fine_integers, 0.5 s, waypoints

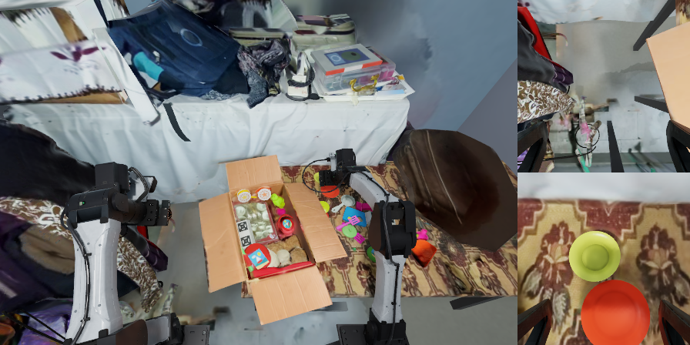R 579 -275 77, 58 4 -81, 7 -100 0, 87. L 276 356 294, 45 0 -89, 0 -100 0, 98. Camera -67 44 882, 65 0 -76, -1 -100 0
57919,-27507,7701,-29719,-1051,-9508,8661,27553,35638,29421,30532,9,7208,9820

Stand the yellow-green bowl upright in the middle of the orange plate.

63633,-25480,1998,-29649,-1063,-9743,8596,27549,35637,29420,30532,9,7206,9820
